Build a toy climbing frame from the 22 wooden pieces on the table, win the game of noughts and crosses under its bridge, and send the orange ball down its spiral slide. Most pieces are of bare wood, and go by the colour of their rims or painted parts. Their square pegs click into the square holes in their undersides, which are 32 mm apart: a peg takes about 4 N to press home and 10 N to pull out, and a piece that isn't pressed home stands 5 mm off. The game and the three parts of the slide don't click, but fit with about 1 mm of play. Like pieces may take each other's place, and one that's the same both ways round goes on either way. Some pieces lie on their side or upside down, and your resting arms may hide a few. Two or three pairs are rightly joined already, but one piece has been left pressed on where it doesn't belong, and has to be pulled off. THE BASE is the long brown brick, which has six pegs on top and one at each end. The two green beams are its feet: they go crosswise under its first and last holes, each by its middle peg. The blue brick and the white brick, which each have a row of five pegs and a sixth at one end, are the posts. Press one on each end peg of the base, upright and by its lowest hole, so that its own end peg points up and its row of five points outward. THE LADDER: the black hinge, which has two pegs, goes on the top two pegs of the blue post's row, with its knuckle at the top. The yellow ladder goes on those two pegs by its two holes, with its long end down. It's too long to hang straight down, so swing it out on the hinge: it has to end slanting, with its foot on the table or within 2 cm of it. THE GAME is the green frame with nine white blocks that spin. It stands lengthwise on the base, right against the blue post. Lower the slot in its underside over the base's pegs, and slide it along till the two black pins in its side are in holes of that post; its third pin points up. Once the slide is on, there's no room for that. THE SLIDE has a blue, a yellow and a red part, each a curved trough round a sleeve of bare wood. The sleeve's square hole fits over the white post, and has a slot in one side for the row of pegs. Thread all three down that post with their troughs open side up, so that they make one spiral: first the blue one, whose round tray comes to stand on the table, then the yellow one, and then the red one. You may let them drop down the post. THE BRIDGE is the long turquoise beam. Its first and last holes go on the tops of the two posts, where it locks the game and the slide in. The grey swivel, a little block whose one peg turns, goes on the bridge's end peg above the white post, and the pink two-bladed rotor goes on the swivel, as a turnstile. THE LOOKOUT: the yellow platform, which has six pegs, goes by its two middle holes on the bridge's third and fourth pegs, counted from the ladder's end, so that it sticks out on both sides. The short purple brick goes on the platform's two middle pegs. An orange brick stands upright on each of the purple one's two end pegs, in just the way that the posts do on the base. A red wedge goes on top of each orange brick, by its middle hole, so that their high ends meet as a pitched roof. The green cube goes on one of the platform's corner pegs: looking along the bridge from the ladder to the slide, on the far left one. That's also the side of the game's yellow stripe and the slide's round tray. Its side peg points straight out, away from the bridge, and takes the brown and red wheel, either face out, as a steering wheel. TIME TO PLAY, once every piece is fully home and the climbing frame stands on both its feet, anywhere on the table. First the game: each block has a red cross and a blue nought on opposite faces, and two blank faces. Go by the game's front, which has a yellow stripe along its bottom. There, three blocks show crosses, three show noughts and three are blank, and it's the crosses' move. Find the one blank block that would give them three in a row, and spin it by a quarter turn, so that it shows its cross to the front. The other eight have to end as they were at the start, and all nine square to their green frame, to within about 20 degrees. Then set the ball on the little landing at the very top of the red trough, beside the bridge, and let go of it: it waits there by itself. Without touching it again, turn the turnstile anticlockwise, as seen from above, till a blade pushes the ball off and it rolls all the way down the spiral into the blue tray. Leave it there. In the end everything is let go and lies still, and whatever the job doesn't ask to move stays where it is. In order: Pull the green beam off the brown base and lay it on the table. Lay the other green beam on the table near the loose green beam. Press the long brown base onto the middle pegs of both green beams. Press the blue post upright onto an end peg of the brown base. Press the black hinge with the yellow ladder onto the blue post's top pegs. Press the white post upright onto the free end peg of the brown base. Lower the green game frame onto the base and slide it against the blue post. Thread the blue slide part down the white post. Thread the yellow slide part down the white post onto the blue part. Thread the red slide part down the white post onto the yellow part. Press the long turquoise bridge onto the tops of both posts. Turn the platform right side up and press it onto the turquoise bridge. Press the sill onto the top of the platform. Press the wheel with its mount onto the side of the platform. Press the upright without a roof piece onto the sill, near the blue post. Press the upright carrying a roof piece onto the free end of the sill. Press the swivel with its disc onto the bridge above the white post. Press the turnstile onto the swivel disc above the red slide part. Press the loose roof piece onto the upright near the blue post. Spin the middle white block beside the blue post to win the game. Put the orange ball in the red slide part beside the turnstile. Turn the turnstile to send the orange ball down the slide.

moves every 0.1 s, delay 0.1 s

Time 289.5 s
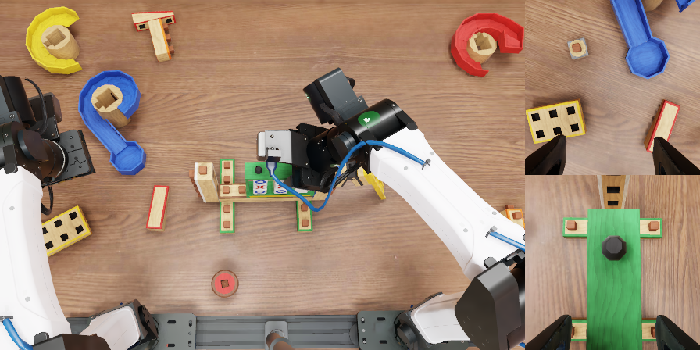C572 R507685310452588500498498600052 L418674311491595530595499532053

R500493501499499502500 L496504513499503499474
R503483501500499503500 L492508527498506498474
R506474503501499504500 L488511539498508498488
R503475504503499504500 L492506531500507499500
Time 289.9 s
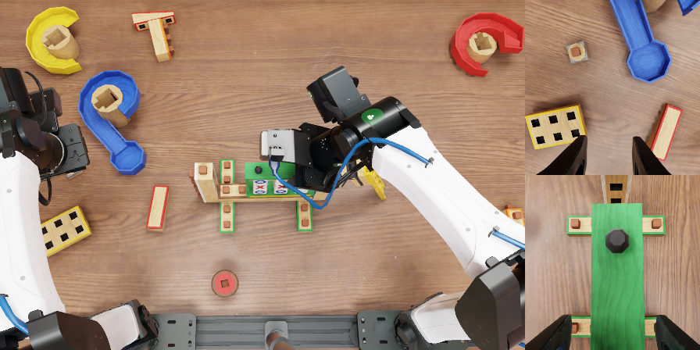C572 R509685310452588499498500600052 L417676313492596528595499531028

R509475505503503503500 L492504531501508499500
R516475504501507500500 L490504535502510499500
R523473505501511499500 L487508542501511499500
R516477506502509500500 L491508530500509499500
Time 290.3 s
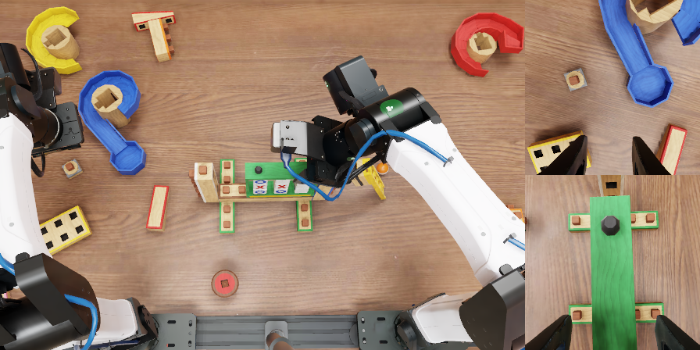C572 R513678311451587500502501600052 L413680326495597526597498523028

R518482505502512499500 L491509530501509499500
R522485504500515498500 L489510533502509500500
R526486503499517497500 L487515538502510499500
R528487501498519496500 L487521537501511499500
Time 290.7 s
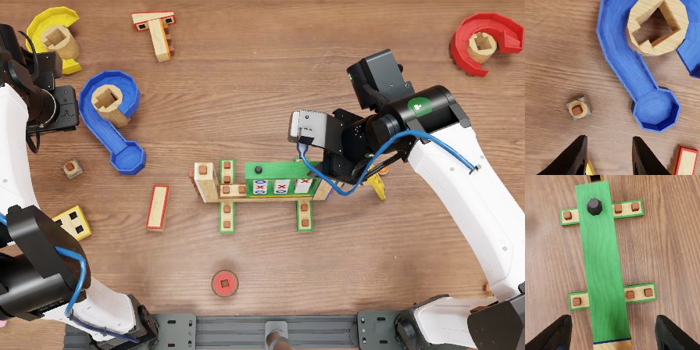C572 R520673312452588506513501599052 L409685335498597525599498516028

R528489500497519496500 L487522536501511499500
R528490499497519496500 L488521535501511499500
R531491497497522496500 L487522534502511500500
R535491495496524496500 L486523534502512500500
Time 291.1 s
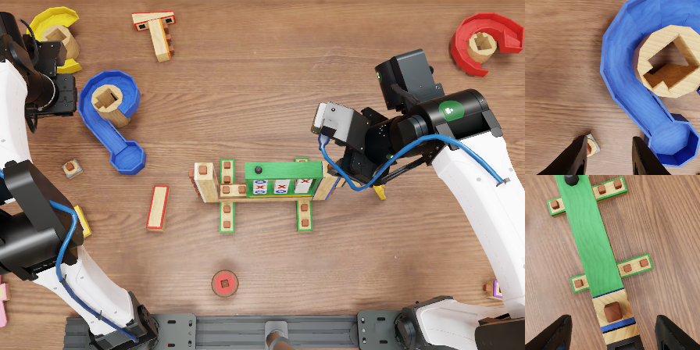C572 R529670312457590511531503595052 L404693346500597523600498507028

R538491492496527496500 L490522526502509500500
R539493491495528496500 L494521518502506500500
R538496490495528496500 L499512510502504500500
R537498490494528496500 L501506506502503499500
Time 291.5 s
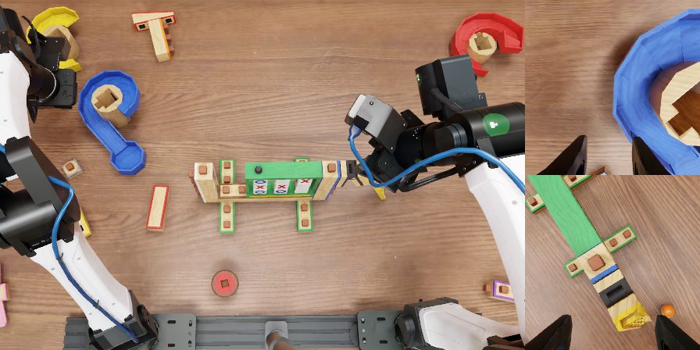C572 R541666310463591520554503584052 L401700353500597524600500500028

R536500490494528496500 L502504503
R536501490494528496500 L502505501
R535502491495528497500 L503505501
R535504493495529497500 L503505501
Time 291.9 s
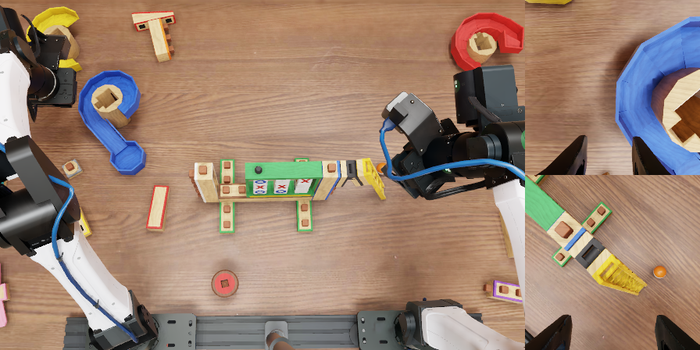C572 R552663308472592526575504567052 L400700354500597526600500499028

R534506496496529497500 L502505500
R535507499496529497500 L502505500
R535510501496529497500 L501505499
R536511502496529498500 L500503499
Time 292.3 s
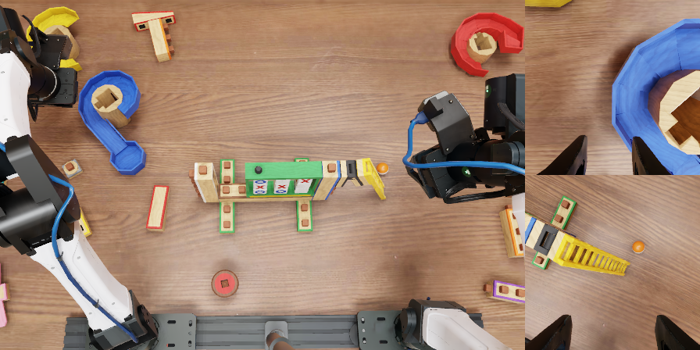C572 R562663308482593531590504543052 L401701355502596526600499498028

R537516504494528498500 L500502499
R537521506493528498500
R538523508493528498500
R538523506493528498500
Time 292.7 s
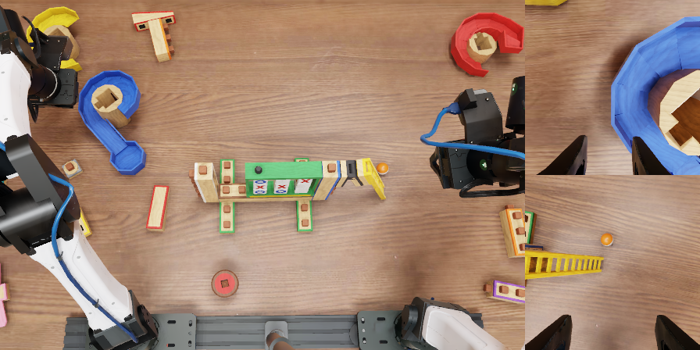C572 R574666310491594532598503517052 L401701355502597526600498498028

R527517502495521498500
R525514500496519498500
R524513500497518499500
R525513500497518499500
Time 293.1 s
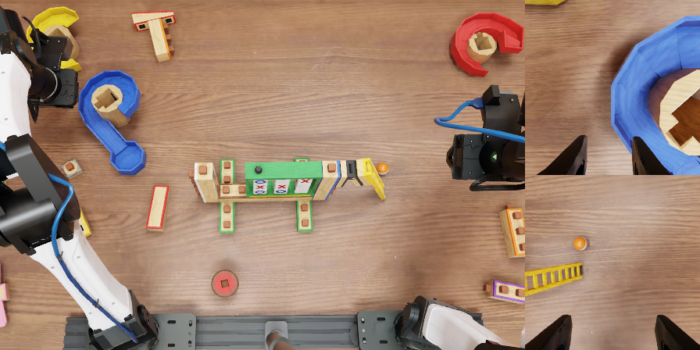C572 R582669312499595531600503496052 L401702355502597526600498498028

R518512499496513499500
R515511498497512499500
R515511499497511499500
R515511498497511499500
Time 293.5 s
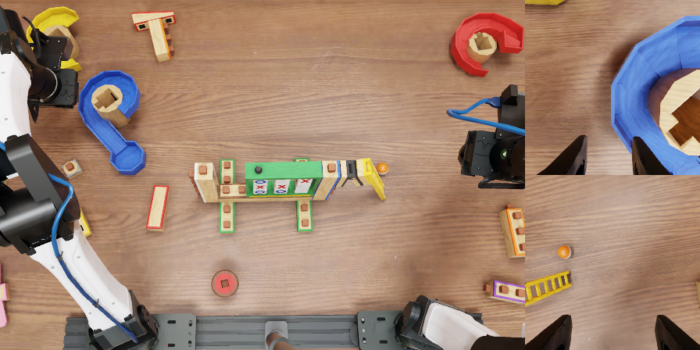C572 R587671312503595531599502484052 L401702355502597526600498498028

R514511498497510499500
R513511498497510499500
R513511498497509499500
R513511498497509499500
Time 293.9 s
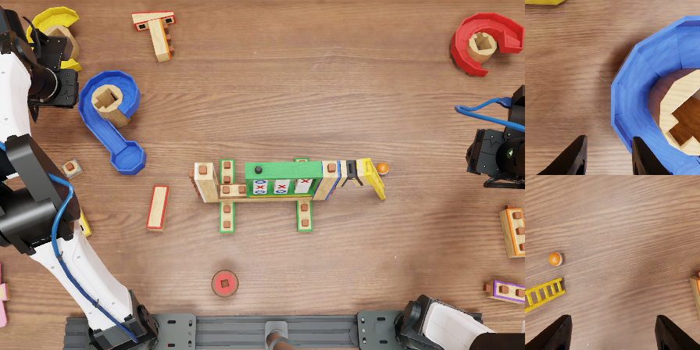C572 R591671312505595531597502477052 L401702355502597526600498498028

R510510498497508499500
R507509498496506499500
R505509498496505499500
R504509498497504499500
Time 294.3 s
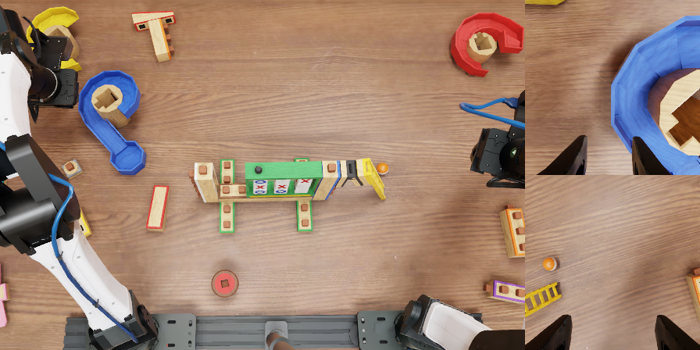C572 R593672312507595531596502472052 L401702355502597526600498498028

R504508498497503499500
R503507498497503499500
R503506498498502499500
R502505498
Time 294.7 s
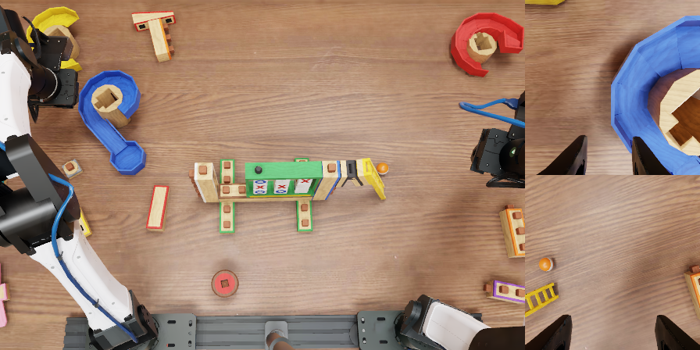C572 R593673312508595529596501470052 L401702355502597526600498498028

R501503499
hold
hold
hold
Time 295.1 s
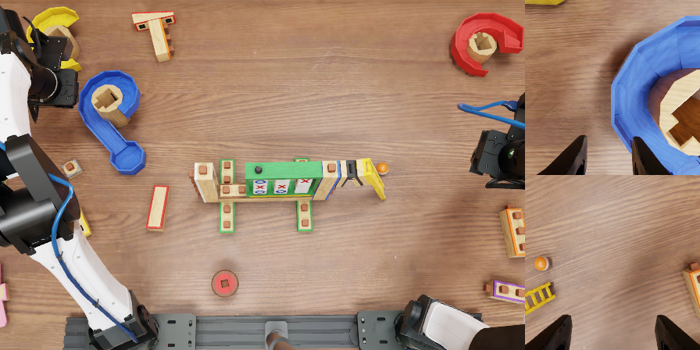C572 R594674312509595528595500470052 L401702355502597526600498498028

L501510503
L501518505
L502519504
L503518503
L503513504
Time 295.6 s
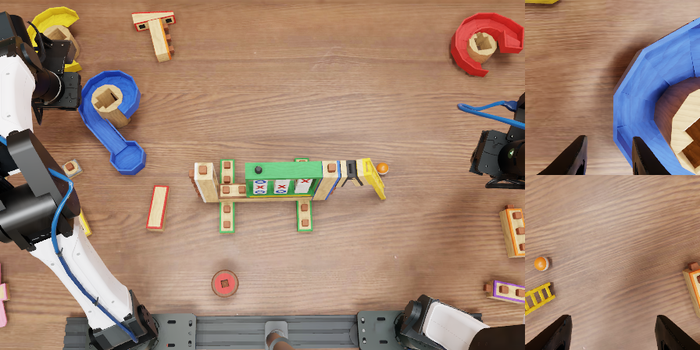C572 R594674312509595528595500470052 L401707356502597526600498498028

L504511504
L504508503
L504507503
L503507503
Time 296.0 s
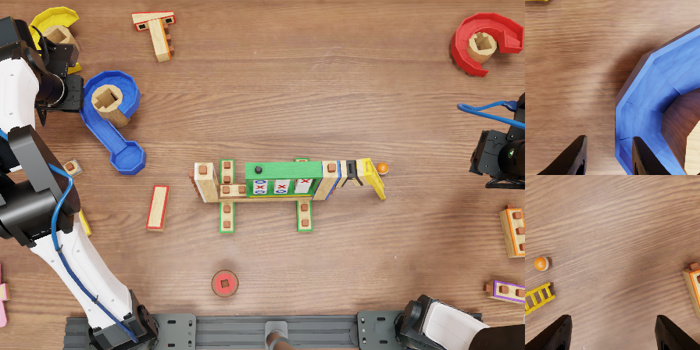C572 R594674312509595528595500470052 L400711357502597526600498498028

L503508503
L503509503
L504509503
L504507502
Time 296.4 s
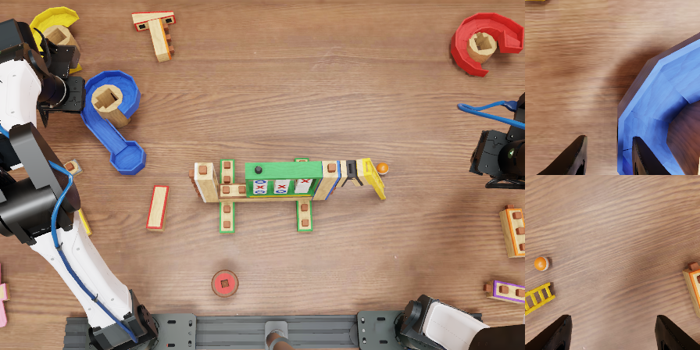C572 R594674312509595528595500470052 L400713357502596526600498498028

L504504501
L504501501
L504500502
L504500502
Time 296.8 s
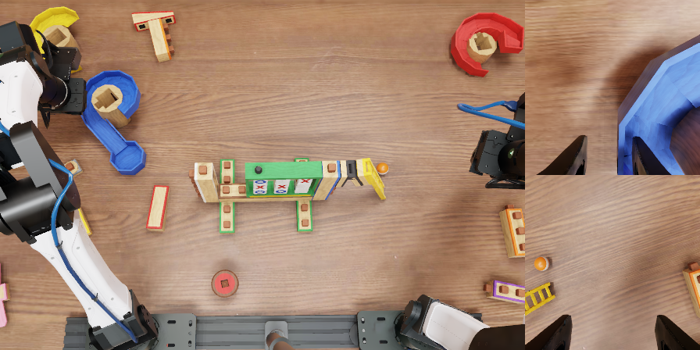C572 R594674312509595528595500470052 L400715357502597526600498498028

L504500502
L503500502
hold
hold
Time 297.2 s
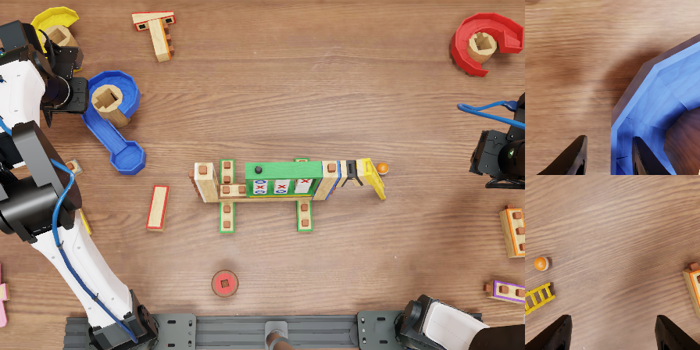C572 R594674312509595528595500470052 L401715358502597526600498498028

hold
L499499500500499501472
L499499501500499501472
L500499501500500500492
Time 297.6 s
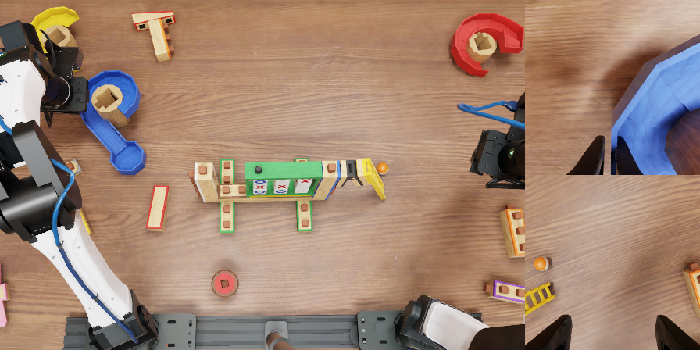C572 R594674312509595528595500469052 L401715358502597525600499498005

hold
hold
hold
hold
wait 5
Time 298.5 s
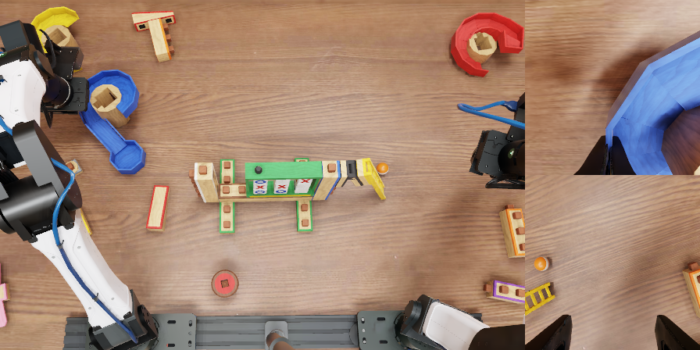C572 R594674312509595528595500469052 L401715358502597525600499499003

hold
R488498508504497498500 L499484502502500501498
R477496516508494496500 L498469504504500502498
R467494520510491495500 L497455507506500502498
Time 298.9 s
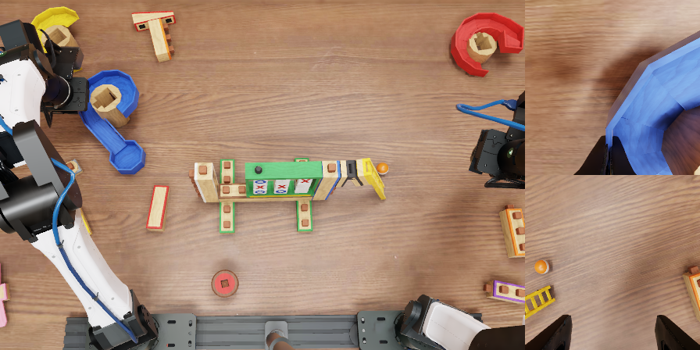C572 R593674313510594531596500471052 L401714357502597524600498499003

R463495519511492496500 L504448505507502502498
R462498518511493497500 L511446502508505502498
R461500517510493498500 L518443499508507501498
R472501511507496499500 L515448500509506501498
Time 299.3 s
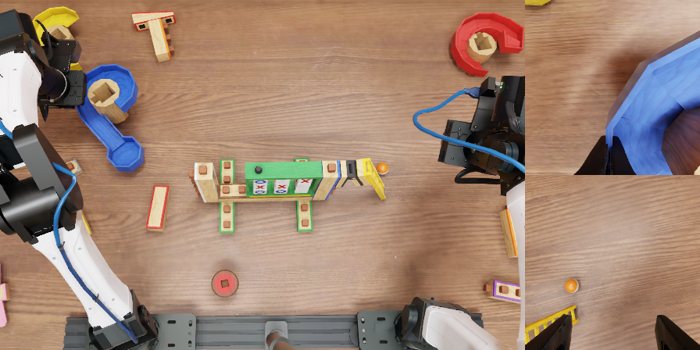C572 R580672321509588546599498484052 L403708357502597523600498497003

R471500509507496499500 L518450496508507501498
R467499509509496500500 L523453488506509500498
R461498510510494500500 L529455483505510499498
R460498506510494501500 L532454480506511498498
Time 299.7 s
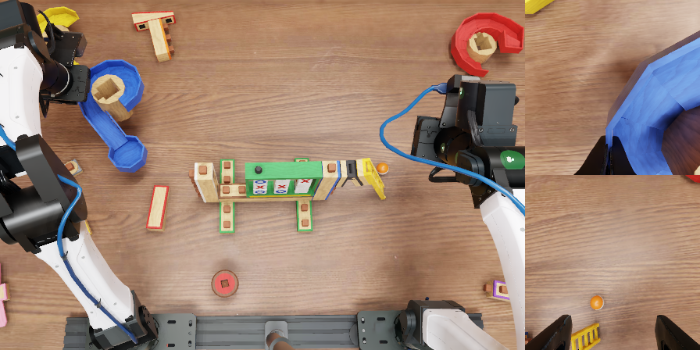C572 R571672325506584555600498492052 L407700356503597524600499492003

R459498504510495502500 L532454479506511498498
R460498502509495503500 L530456478506511498498
R460497500509495504500 L530457477506511498498
R459497498509495505500 L531459475506511498498
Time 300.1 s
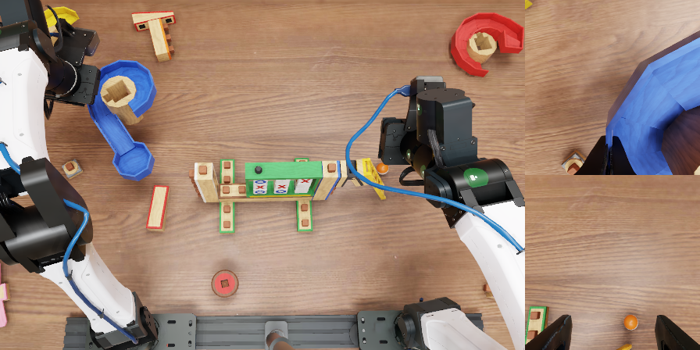C572 R554672328497575566600501503052 L417688349507596526598498482003

R460497496509495505500 L530461475505511498498
R460496493509495506500 L531462473505511498498
R460496491508495506500 L531463472506512498498
R462496490508495507500 L530465471506512498498
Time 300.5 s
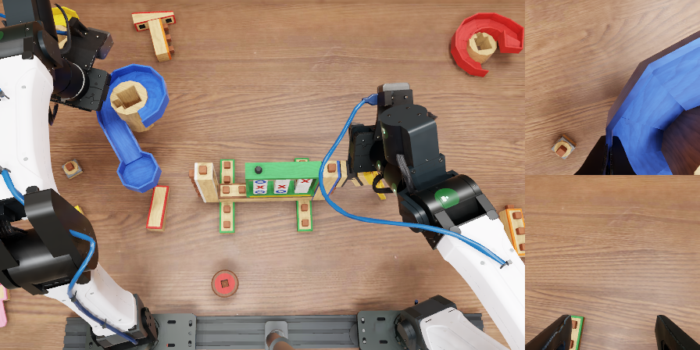C572 R540670327486566574599506514052 L426679343510596526596498473003

R463496487507495508500 L529466468506512497498
R462496484507495509500 L529468466505512497498
R463496484507495509500 L528470466505511497498
R464496481506495510500 L529471466506512497498
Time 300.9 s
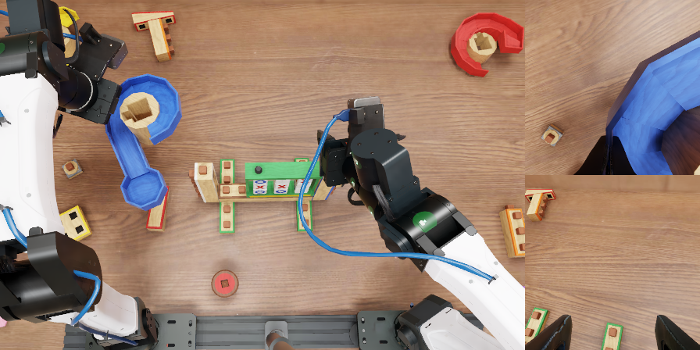C572 R526669323473557578596513524052 L434670334513595527593497463003

R466497479505494510500 L528473464505512497498
R467496478504494510500 L527475463505512497498
R468495476504494511500 L529478466506513497498
R468496473503494512500 L531482469507515496498
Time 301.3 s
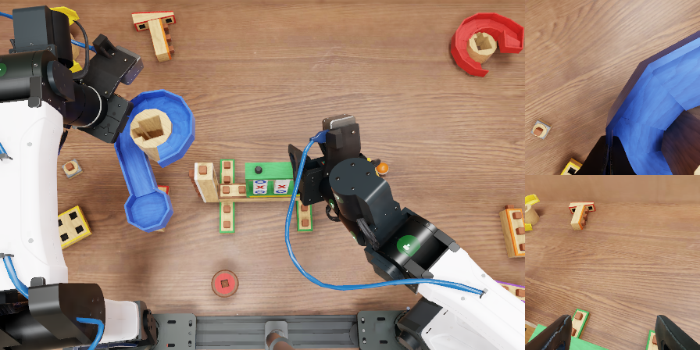C572 R515667317461548578592520533052 L441664326517595528589498454003

R470496473502494512500 L532485470506515496498
R472497471501494513500 L532491481506516495498
R472499469500494514500 L534496491508516495498
R474500470499494513500 L532500498508515495498
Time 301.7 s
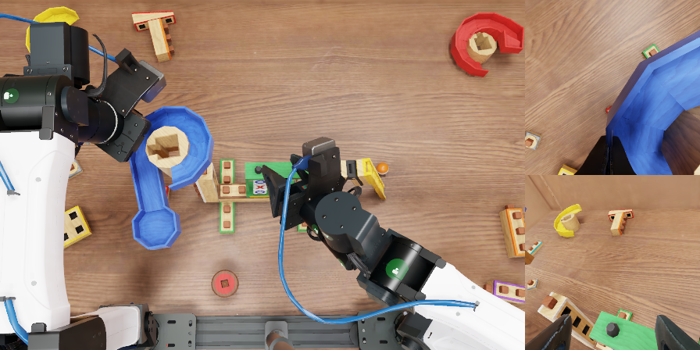C572 R503665306446537575584531545052 L451660319523593530581499441003

R475510474495496512500 L522507497505511495498
R477516479492498510500 L512511495503506496498
R479522482490499508500 L507513494502504497498
R485521487492499506500 L505508493502503497498
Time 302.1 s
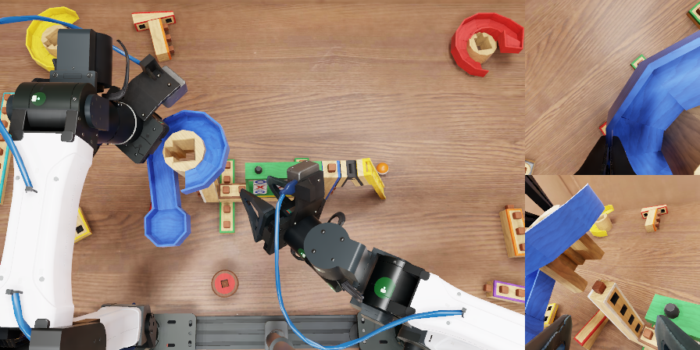C572 R494667298436531570575543550052 L457664321527591530575499434003

R488518490492500506500 L505501493503503497498
R490517491492501505500 L505495493504503497498
R489516491492501504500 L505493494504503497498
R491515493493501504500 L505493494504502497498
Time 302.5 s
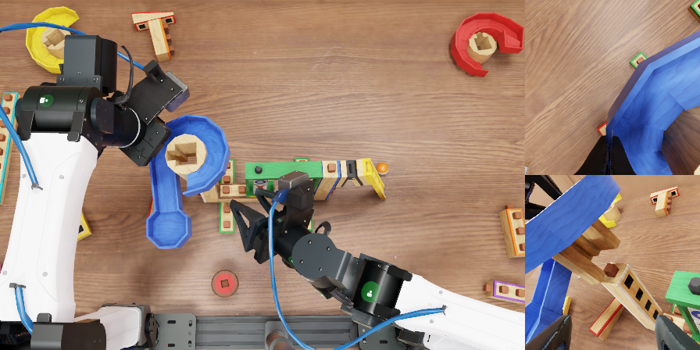C572 R490671295433532567572551548052 L457667321528592529575498434003

R492512494494501504500 L505493494504502497498
R494512494494501503500 L504493494504502497498
R493512494494500502500 L504494495503502498498
R493512494494500503500 L503497497
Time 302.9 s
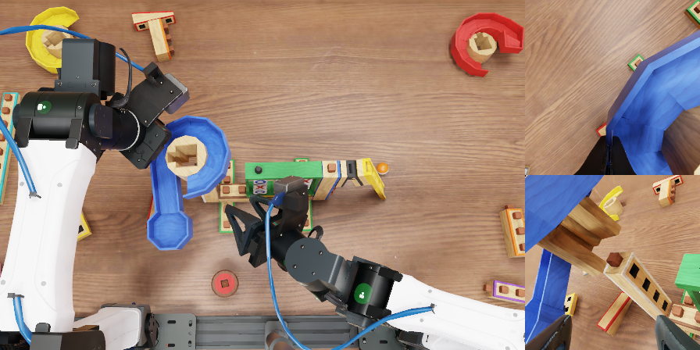C572 R488674293432532566570556545052 L458666320529591531574499433003

R493511494495500502500
R495509494496500501500
R496507495
R497505496
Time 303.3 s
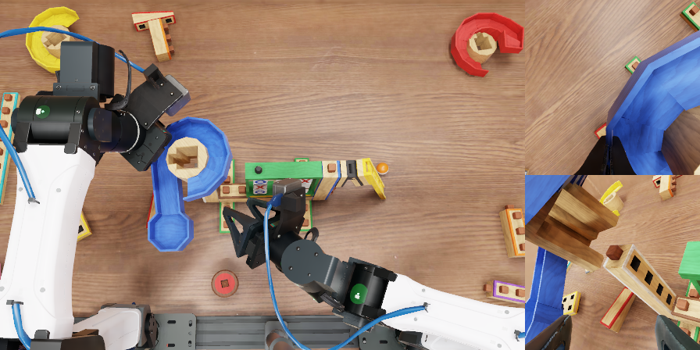C572 R487676293432533565569559543052 L458666319530590531574499432003

R497505496
R497505497
R498504498
R499502499
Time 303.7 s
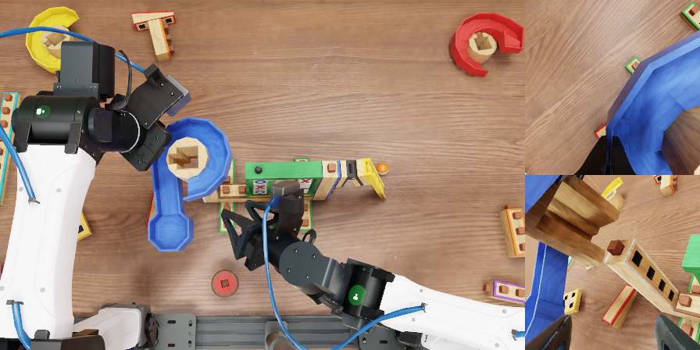C572 R487677292431534564569559542052 L458666319530590531573499432003

hold
hold
hold
L499504500
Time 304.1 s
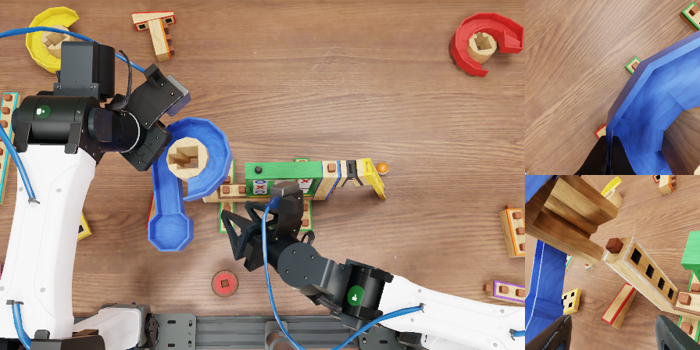C572 R487677292432534565569560541052 L458666319530590531573499432003

L499507499
L500509499500501500498
L500509499
L500508499
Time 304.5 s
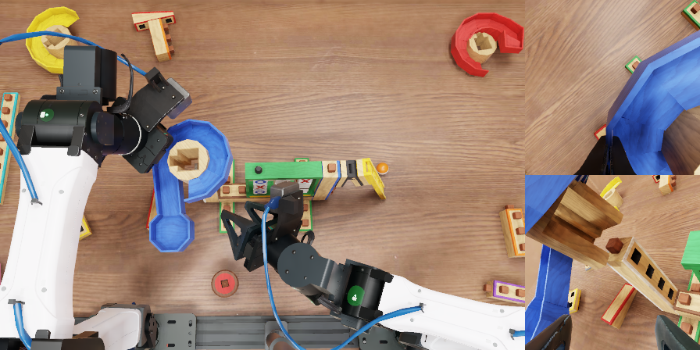C572 R487677292432534565569560541052 L458668319531590531573499432003

L500508498501501501498
L500507498
L500504498
hold
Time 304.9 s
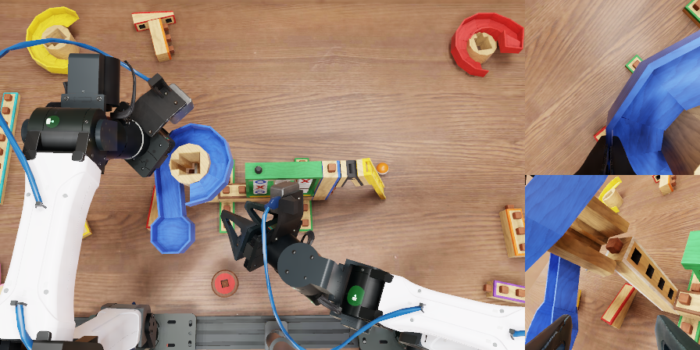C572 R487677292432534565569560541052 L459671319531590532573500431003

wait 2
L501500503
L503500505
L503500505
L501500505
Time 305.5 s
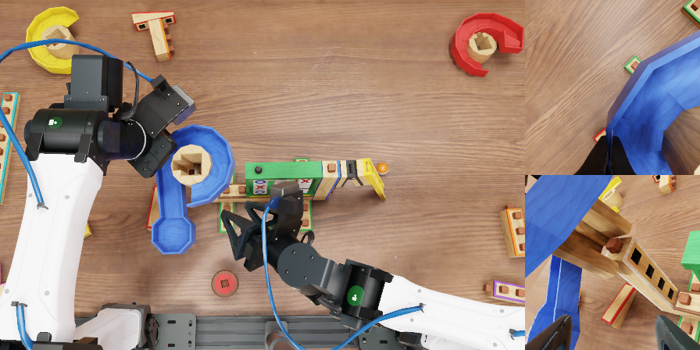C572 R487677292432534565569560541052 L459671319531590532572500430003

L500500505
L500500505
L500500505
L500500505
L500500504
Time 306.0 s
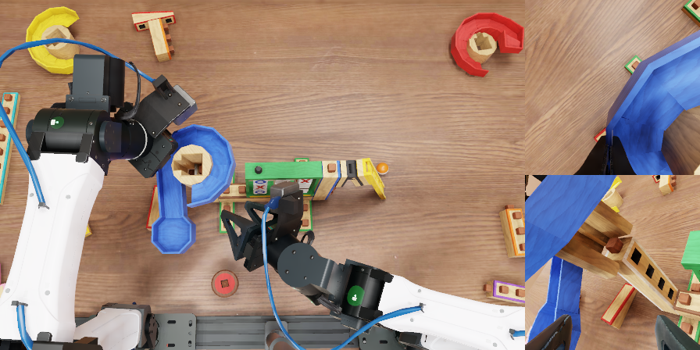C572 R487677292432534565569560541052 L460671319530590532572501430003

L500498504
L500498503
L500498502
hold
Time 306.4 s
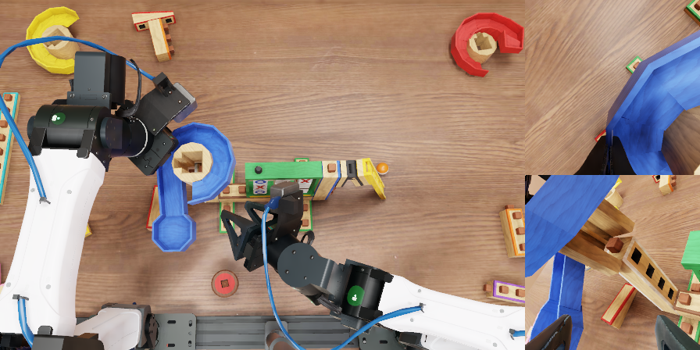C572 R487677292432534565569560541052 L459671320530590532572500431003

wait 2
L501499500
L501500499
L501502499
L501504499
L501506499
L501508498499500500498
L501509497
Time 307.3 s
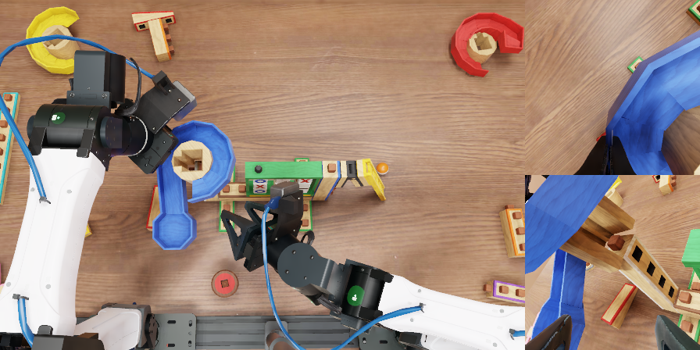C572 R487677292432534565569560541052 L459671320530590533573501431003

L501509496
L501509496
L501509496
L501509496
L501509496
L501507496
L501505496
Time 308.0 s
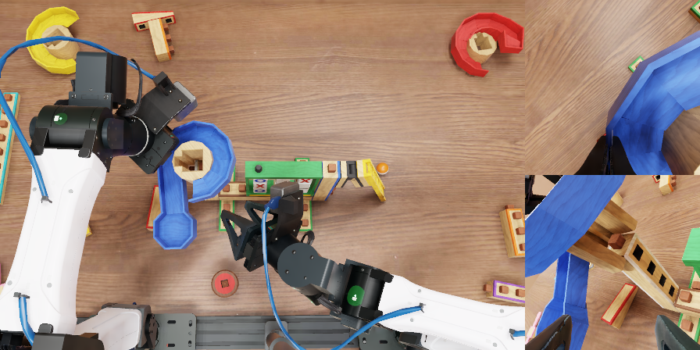C572 R487677292432534565569560541052 L459672321529590533573502431003

L501504496
L501504496
L501504496
L501504497
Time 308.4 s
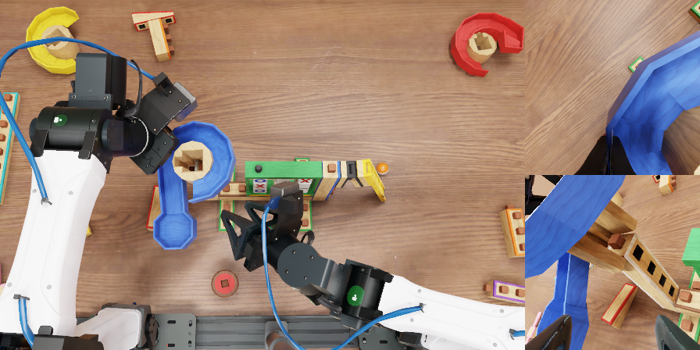C572 R487677292432534565569560541052 L459672320529590533573502431003

L501504497
L502501501496500503498
L502499505494500506498
L502499508492499508498
L500497509493499508498
L500497509495499508498
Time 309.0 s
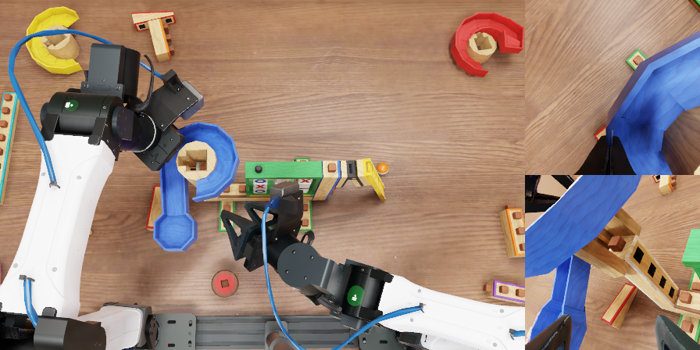C572 R487677292432534565569560541052 L461673321525593526572500431003

L500496509496499507498
L500497507499500504498
L500498506
L499499504501500501498
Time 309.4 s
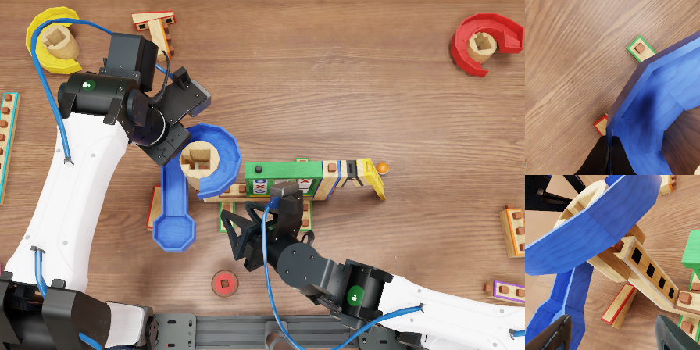C572 R487677292432534565569560541052 L461676321518597519573500431003

L499499502
L499502502
L499505502
L499505502
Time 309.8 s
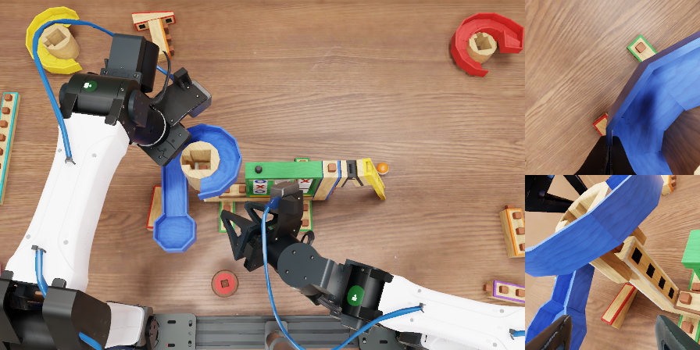C572 R487677292432534565569560541052 L461677321518597519573500432003

L499501502
L499498502
L499497502
L499497502
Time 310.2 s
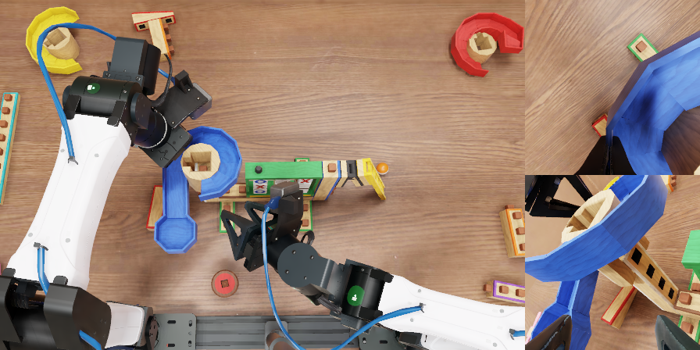C572 R486677292432534565569560541052 L461678321517597518573500432003

L499497502
L499497502
L499497502
L499497502
L500497502
L500497502
L500497502
L499497502
L500497502
L500497502
L500497502
L500498502
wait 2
